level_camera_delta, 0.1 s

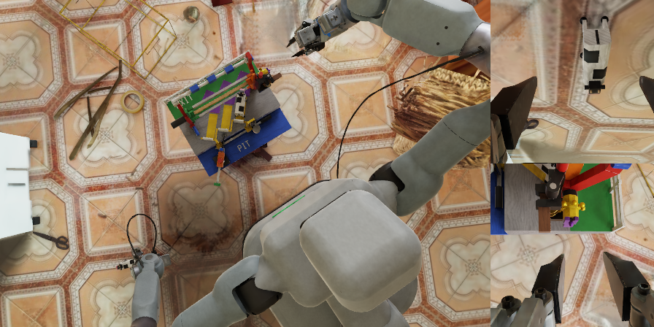R 144 991 405, -49 87 -8, -50 -21 84, 32. L -468 1408 -344, -47 87 -12, 24 -1 -97, 78. Camera 1533, 0 100 5, 100 0 0

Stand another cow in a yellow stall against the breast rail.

R500500500500500500501 L489507493500498500501
